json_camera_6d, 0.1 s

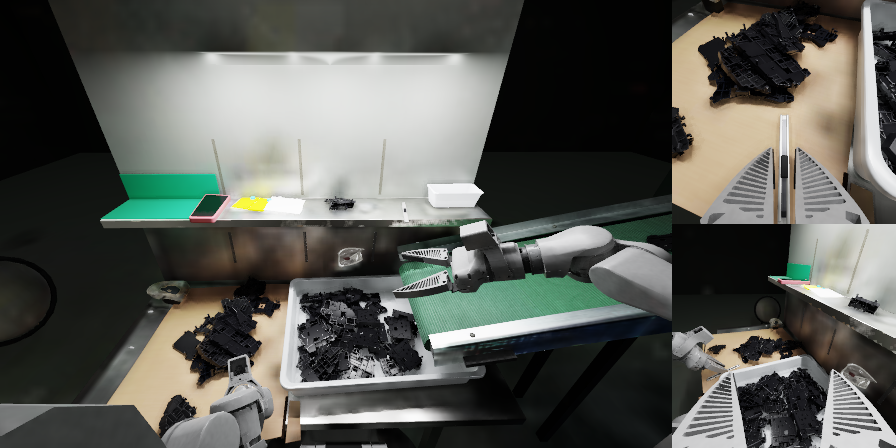R 158 117 642, -85 20 49, 32 -54 77, 119. L -215 440 686, -21 44 87, 93 -18 32, 27. Base. Camera 759, 0 -86 -51
{"right": {"position": [0.158, 0.117, 0.642], "rotation": [-0.423, -0.816, -0.394, 0.325, -0.543, 0.775], "gripper": 0.119}, "left": {"position": [-0.215, 0.440, 0.686], "rotation": [-0.298, -0.877, 0.376, 0.931, -0.179, 0.319], "gripper": 0.027}, "base": [0.000, 0.000, 0.000]}

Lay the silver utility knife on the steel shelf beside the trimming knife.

{"right": {"position": [0.158, 0.117, 0.642], "rotation": [-0.423, -0.816, -0.394, 0.325, -0.543, 0.775], "gripper": 0.120}, "left": {"position": [-0.214, 0.443, 0.688], "rotation": [-0.298, -0.877, 0.376, 0.931, -0.179, 0.319], "gripper": 0.029}, "base": [0.000, 0.000, 0.000]}
